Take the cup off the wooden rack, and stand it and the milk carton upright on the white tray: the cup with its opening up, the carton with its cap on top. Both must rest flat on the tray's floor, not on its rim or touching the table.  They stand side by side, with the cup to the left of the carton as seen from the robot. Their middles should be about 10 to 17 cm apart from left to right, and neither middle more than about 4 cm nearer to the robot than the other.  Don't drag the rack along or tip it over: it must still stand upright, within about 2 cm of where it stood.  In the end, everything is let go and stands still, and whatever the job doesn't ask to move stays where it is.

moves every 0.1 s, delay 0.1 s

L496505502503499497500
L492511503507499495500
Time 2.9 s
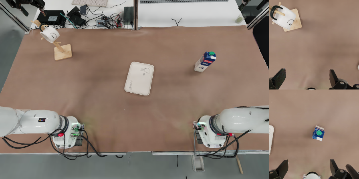C569 R638600388499600494600501506084e637562279 L374608391499600499600501504085e373563275

L485520506513497490491
L480527504517497485491
L476530499520496483486
L475531494521496482494
L477531493522496482489
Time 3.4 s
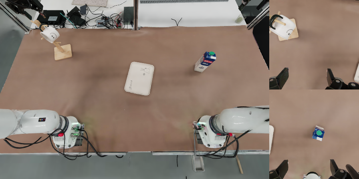C569 R638600388499600494600501506084e637562279 L365617398513598518599486507070e371562268

L480531493522496482494
L481531495522496483489
L481530497522496483494
L481529499523496483489
L481528500523495483495
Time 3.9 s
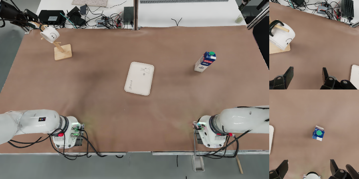C569 R638600388499600494600501506084e637562279 L356630399531585543593463506058e368562257

L481527501522495483490
L482526502522495483495
L482525503522496484492
L480525505522495484500
L478527508521495485500
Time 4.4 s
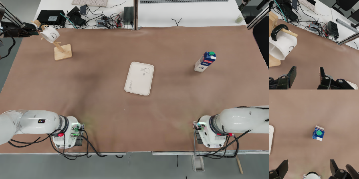C569 R638600388499600494600501506084e637562279 L347641401545561566582443497046e364562257

L476529511521495485500
L476530512520495485500
L476529514520496486500
L481521512514497491500
L482520512513497492500
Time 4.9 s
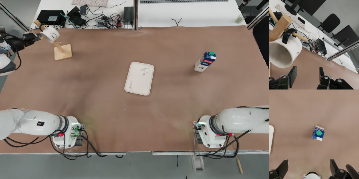C569 R638600388499600494600501506084e637562279 L339652402550533580570430486046e360563267

L484515513512497492500
L484511514513496492500
L484511512510497494500
L484510511509497495500
L485507510508497496500
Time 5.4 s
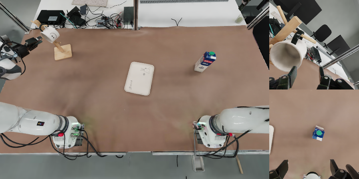C569 R638600388499600494600501506084e637562279 L336658404551518584563425479046e361565281

L485505508508497496500
L486504507507497497500
L488503506507498497500
L488503506507498498500
L488503506507498497500
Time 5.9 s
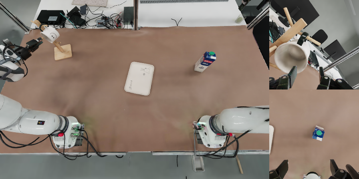C569 R638600388499600494600501506084e637562279 L333661405550510586559423475046e361568291

L489502506506497498500
L491501506504498499500
L493499506503498500500
L495496505503498500500
L495494505503498500500
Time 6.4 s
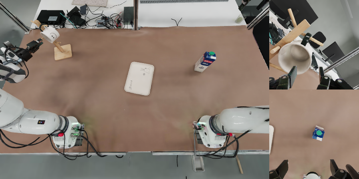C569 R638600388499600494600501506084e637562279 L331663406550508586558423473046e361570295

L496494504503498500500
L496494504503498500500
L496495504503498500500
L496495504503498500500
L496495504503498500500
L496495504503498500500
L496495504503498500500
L497496503
L498497502
L499499501
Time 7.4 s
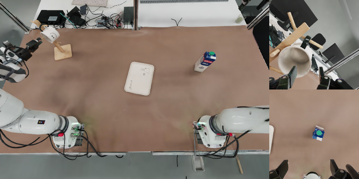C569 R638600388499600494600501506084e637562279 L331662407548506587559424473046e361570296

hold
hold
hold
L503501506
L507502512500499500500
L513503521500498500500
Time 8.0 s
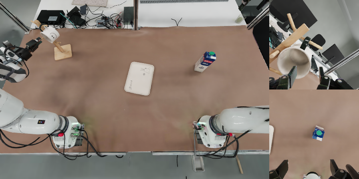C569 R638600388499600494600501506084e637562279 L331661407548505588558424472046e361570296

L516505526500497500500
L515507525
L514507523
L510507520
L508505518
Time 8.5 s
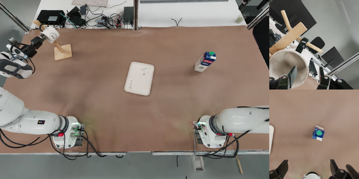C569 R638600388499600494600501506084e637562279 L336661415546502589558423472046e362571299

L506505515
L505505513
L505504512
L505504511
L505504510
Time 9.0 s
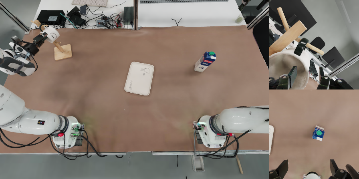C569 R638600388499600494600501506084e637562279 L338661419546502589558424471046e363572301

L505504509
L504504509
L503504507
L502504506
L502503505
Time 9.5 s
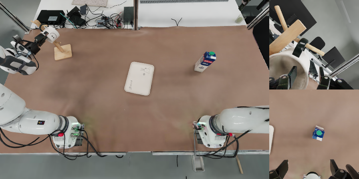C569 R638600388499600494600501506084e637562279 L339662421546502589559424471046e364573302

L502503504
L502503503497499500460
L502503503497499500460
L502503503497499500460
L502503503497499500473
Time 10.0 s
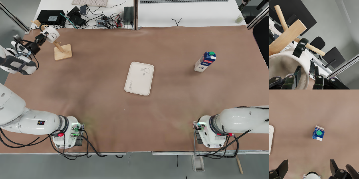C569 R638600388499600494600501506084e637562279 L339662422546502589559424472012e364573302

L502502503497499500488
L502499503499499499494
L500498502499499499494
L499498501499499499494
L499498500
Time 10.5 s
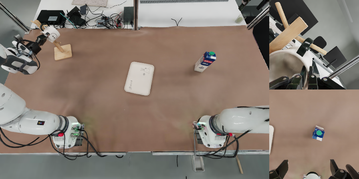C569 R638600388499600494600501506084e637562279 L339663422545504589559424473006e365573303

L499498500
L499498500
L499498500
L499498500
L499498500
L499498500
L499498499
L499498499
L499498499
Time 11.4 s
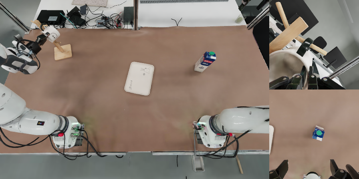C569 R638600388499600494600501506084e637562279 L340663423545504589559423474006e365573302

L499498499
L499498499
L499498499
L499498499
L499498499
L499498498
L499498498
L499498498
L499498498
L499498498
L499499498
L499499498
L499499498
L499499498
L500499498
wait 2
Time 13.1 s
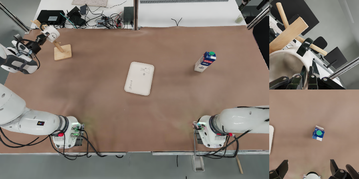C569 R638600388499600494600501506084e637562279 L339663423544504590559423475006e365572302

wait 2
L501494498
L502489498
L505488497
L508488496
L514488494
L519489493
L524489493
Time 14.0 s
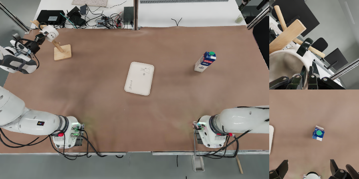C569 R638600388499600494600501506084e637562279 L339660422543505590559423476006e365571298

L527488492501503501494
L530488491501503501494
L531488490501503501494
L532488489501503501494
L531488489502503502494
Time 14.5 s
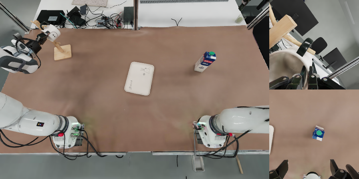C569 R638600388499600494600501506084e637562279 L345658420543505590558422476006e365568293

L526490491502503502494
L524490492502502502494
L522492494502502502494
L521492495502502502494
L520492496502502502494
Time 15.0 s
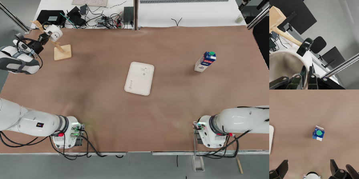C569 R638600388499600494600501506084e637562279 L351656417544505590558422476006e365566287

L518492496502502502494
L518492497
L518491497
L516492498
L514493499
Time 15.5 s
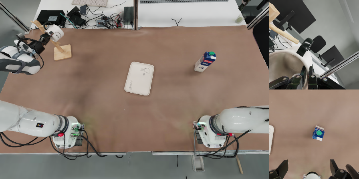C569 R638600388499600494600501506084e637562279 L354655416544505590558423476006e365565284

L511494500
L510495500
L509495501
L509495501
L509495501
L509495501
L509495501
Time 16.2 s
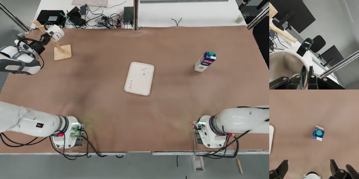C569 R638600388499600494600501506084e637562279 L355654415544505590558423476006e364565283

L508495501
L505496501
L502497501
hold
hold
